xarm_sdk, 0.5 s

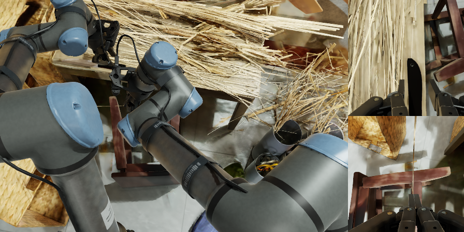R 506 272 90, -11 40 -91, 96 27 0, 1. L 679 383 64, 2 -26 -97, -100 -2 -1, 34. Camera 136 35 1010, 36 8 -93, 21 -98 0
right.set_servo_cartesian([506.4, 272.0, 90.2, -179.8, -24.7, 105.6])
right.set_gripper_position(11)
left.set_servo_cartesian([678.8, 382.8, 63.5, -179.2, -14.9, -89.3])
left.set_gripper_position(327)

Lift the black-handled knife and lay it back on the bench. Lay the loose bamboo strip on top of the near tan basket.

right.set_servo_cartesian([436.1, 369.0, 84.4, -179.8, -25.1, 120.3])
right.set_gripper_position(0)
left.set_servo_cartesian([670.3, 357.7, 207.3, -168.0, -14.7, -92.1])
left.set_gripper_position(333)
